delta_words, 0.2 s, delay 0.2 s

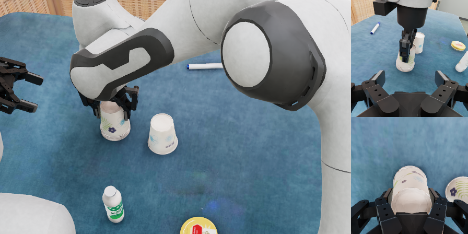R -151 824 646, 0 100 -4, 99 -1 -12, 59. L -310 742 636, 86 50 0, 8 -14 -99, 85. Camera 892, 0 79 61, 100 0 0

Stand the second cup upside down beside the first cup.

R right 1 up 47 near 3 tipaway 0 close 1 L right 0 tipaway 0 close 1
